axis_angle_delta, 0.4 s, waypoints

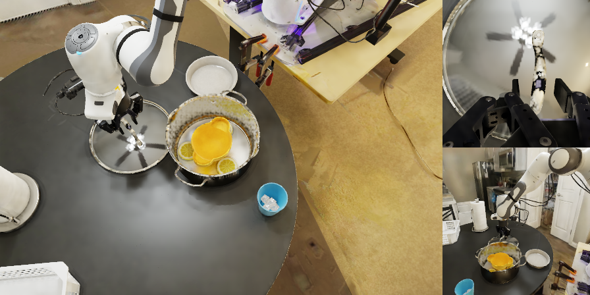R 647 6 65, -1 0 -100, -100 0 1, 45. Camera 768 547 904, -29 -33 -90, -74 67 0

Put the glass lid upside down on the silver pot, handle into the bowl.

position: -0.2 0.0 0.1; rotation: -0.91 -0.05 0.42 0.3; gripper: 0.0
